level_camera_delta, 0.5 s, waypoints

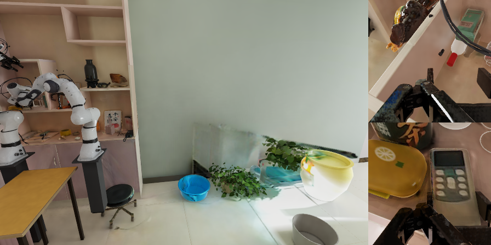R -1560 369 1712, -35 70 63, 87 0 49, 59. L -1449 -4 1619, 34 67 66, -88 47 -2, 60. Camera 711, 0 29 96, 100 0 0

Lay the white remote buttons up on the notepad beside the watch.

R528478468513495505481 L500500500500500500501
